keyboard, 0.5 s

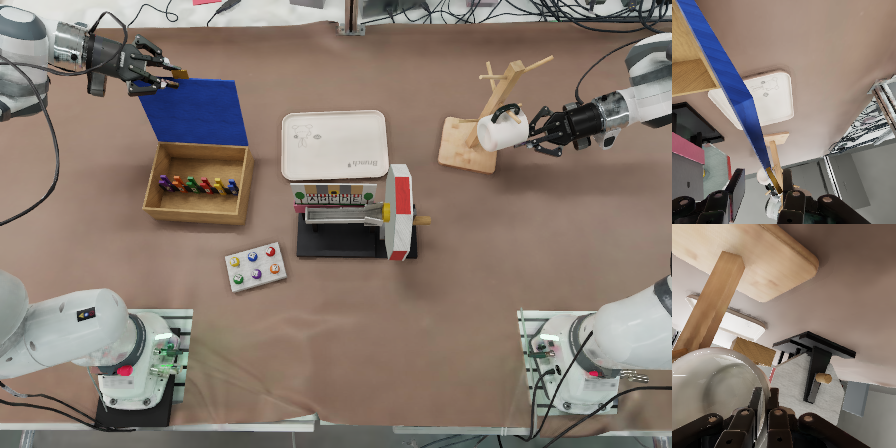R 447 886 517, -92 36 -16, 28 31 -91, 6. L -384 758 623, 85 53 5, 7 -20 98, 32. Camera 1046, -1 95 32, 100 1 0

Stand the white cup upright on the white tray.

R> x6
